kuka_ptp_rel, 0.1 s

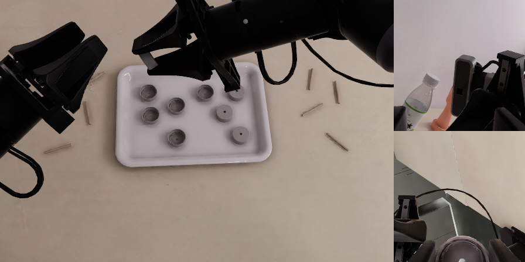R joints 27 109 -81 72 63 1, 304 52 262, -8 90 -43, -19 -44 -88, 29. L joints -24 67 -20 24 -55 -46, 282 123 308, 74 -65 17, -64 -60 48, 52. Camera 6 -1 696, 42 -1 -91, 4 -100 3

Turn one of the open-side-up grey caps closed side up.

R: PTP_REL {A1 -0.08, A2 -0.42, A3 -0.21, A4 0.89, A5 0.43, A6 2.10}
R: GRIP(18.6)
L: PTP_REL {A1 -0.21, A2 -0.80, A3 0.88, A4 0.23, A5 -1.92, A6 -0.90}
L: GRIP(51.8)
